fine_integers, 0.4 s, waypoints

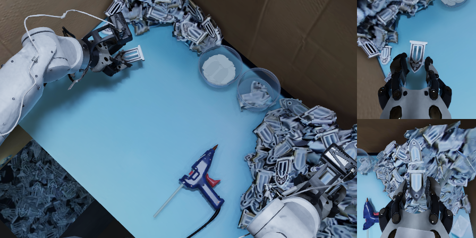R 436 -266 165, 64 -38 -67, -43 -90 10, 48. L 589 292 70, 54 -39 -74, -67 -74 -10, 43. Camera 202 -20 1022, 28 11 -95, 37 -93 0
43628,-26646,16507,25980,-5252,11142,4780,58852,29230,6998,25784,-10555,10348,4326

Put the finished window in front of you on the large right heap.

43707,-27733,15852,25987,-5326,11150,490,58831,29215,6975,25783,-10578,10358,0
